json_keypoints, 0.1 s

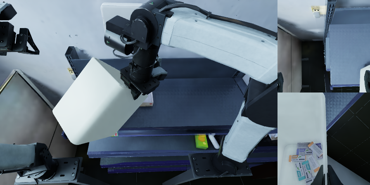R 176 -1 209, -4 15 -99, -76 -64 -7, 4. L 277 352 312, 48 -2 -88, -1 -100 2, 98. Camera -83 2 564, 61 -3 -79, -3 -100 1
{"right": {"points": [180.8, -19.2, 327.1, 185.5, 6.6, 209.4, 167.2, -8.8, 207.7]}, "left": {"points": [219.6, 353.9, 416.7, 276.8, 292.5, 312.5, 277.7, 410.6, 310.5]}}

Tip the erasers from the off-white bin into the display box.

{"right": {"points": [186.8, -39.6, 342.8, 174.0, 3.3, 231.0, 157.0, -7.2, 230.8]}, "left": {"points": [219.6, 353.9, 416.8, 276.8, 292.5, 312.6, 277.8, 410.6, 310.6]}}
